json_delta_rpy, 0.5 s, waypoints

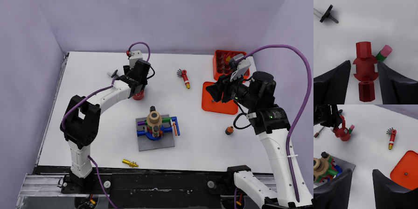R 285 -193 338, 79 53 -32, 51 -85 -14, 31. L 473 113 140, 82 16 -55, 18 -98 -1, 41. Camera -166 15 965, 51 0 -86, 0 -100 0

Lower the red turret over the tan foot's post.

{"right": {"position": {"x": 0.1, "y": 0.1, "z": 0.2}, "grip": 0.36}, "left": {"position": {"x": 5.8, "y": 2.4, "z": -3.6}, "rotation": {"roll": 0.6, "pitch": -3.3, "yaw": 3.3}}}
